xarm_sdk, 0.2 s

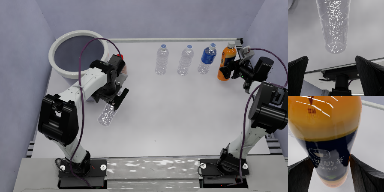R 468 -380 131, 86 44 -27, 44 -90 -5, 61. L 261 209 128, 10 7 -99, -45 -89 -11, 86. Camera -168 46 964, 49 -1 -87, -1 -100 0
right.set_servo_cartesian([467.9, -379.6, 131.1, -169.2, -73.9, 15.7])
right.set_gripper_position(597)
left.set_servo_cartesian([260.8, 208.7, 127.7, -173.7, -3.2, -27.3])
left.set_gripper_position(847)

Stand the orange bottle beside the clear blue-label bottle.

right.set_servo_cartesian([497.1, -400.0, 144.6, -177.7, -83.7, 23.2])
right.set_gripper_position(440)
left.set_servo_cartesian([259.9, 210.1, 119.3, -173.3, 0.2, -26.4])
left.set_gripper_position(850)
